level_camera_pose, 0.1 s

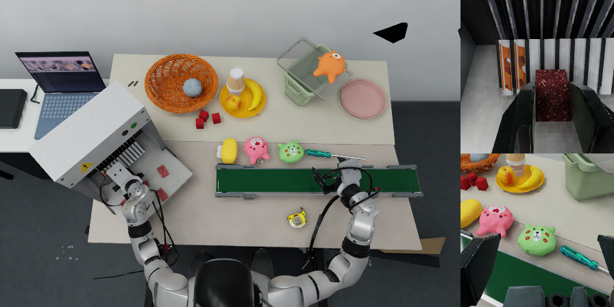R 289 808 271, -34 43 84, 93 1 37, 82. L -367 919 281, -63 51 58, 69 2 73, 25. Camera 1034, 0 93 36, 100 0 0
R572702318466543584593501537082 L408730320437551558569502573025

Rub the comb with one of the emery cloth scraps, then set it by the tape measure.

L403730315437552558569502573000
